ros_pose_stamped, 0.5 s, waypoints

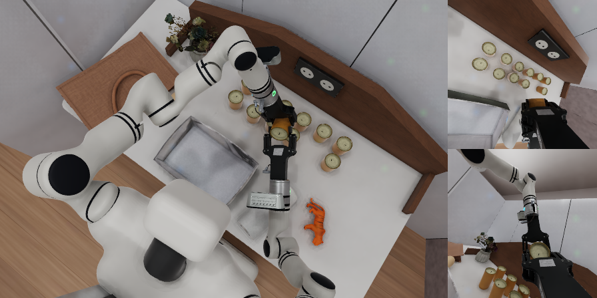R 409 -7 227, 81 54 24, 42 -81 41, 51. L 441 5 219, 12 -41 -91, 40 -82 42, 48. Camera 76 -66 1118, 22 17 -96, 59 -81 -1
right_pose: {position: {x: 0.4093, y: -0.0065, z: 0.2269}, orientation: {x: -0.535, y: -0.302, z: -0.786, w: 0.060}}
right_gripper: {position: 0.0512}
left_pose: {position: {x: 0.4412, y: 0.0048, z: 0.2188}, orientation: {x: 0.953, y: 0.211, z: 0.013, w: 0.217}}
left_gripper: {position: 0.0482}

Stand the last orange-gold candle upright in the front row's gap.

right_pose: {position: {x: 0.4096, y: -0.0068, z: 0.2275}, orientation: {x: -0.535, y: -0.302, z: -0.786, w: 0.060}}
right_gripper: {position: 0.0373}
left_pose: {position: {x: 0.4406, y: 0.0052, z: 0.2189}, orientation: {x: 0.953, y: 0.211, z: 0.013, w: 0.217}}
left_gripper: {position: 0.0618}
